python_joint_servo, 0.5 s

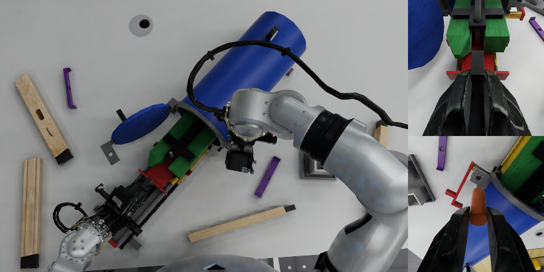R joints -116 -47 108 3 21 -23 71, 275 -59 191, 6 0 -100, 22 97 1, 17. L joints 37 53 5 -48 -37 27 -18, 197 125 105, 64 -58 -51, -67 -74 0, 10. Camera 123 12 839, 23 -1 -97, -4 -100 0
right.servo_j([-2.024, -0.819, 1.886, 0.056, 0.361, -0.410, 1.232])
right.gripper.move(0.017)
left.servo_j([0.639, 0.932, 0.085, -0.833, -0.651, 0.478, -0.320])
left.gripper.move(0.010)

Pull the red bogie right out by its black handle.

right.servo_j([-2.019, -0.816, 1.891, 0.063, 0.362, -0.420, 1.230])
right.gripper.move(0.010)
left.servo_j([1.043, 0.986, 0.385, -0.815, -0.665, 0.260, -0.479])
left.gripper.move(0.004)
